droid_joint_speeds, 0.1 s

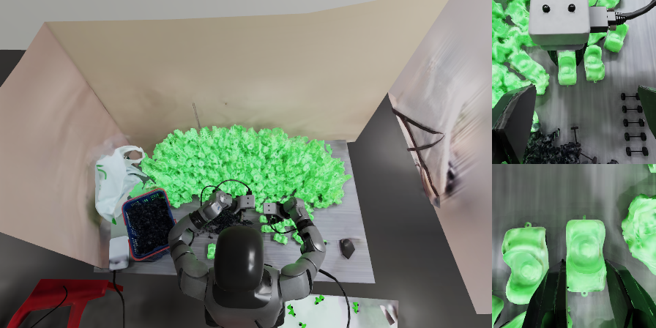R joints -48 -35 37 33 -3 6 70, 303 -100 15, -2 52 -85, 100 4 0, 29. L joints -61 39 -43 -7 -22 50 -56, 282 -23 125, 0 -71 -70, -100 0 1, 79. Camera -102 -5 1100, 53 1 -85, 3 -100 1

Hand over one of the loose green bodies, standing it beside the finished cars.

[0.00, 0.00, 0.00, 0.00, -0.01, 0.00, -0.01, 0.48, -0.02, -0.01, 0.01, 0.03, 0.00, -0.02, -0.02, 0.00]
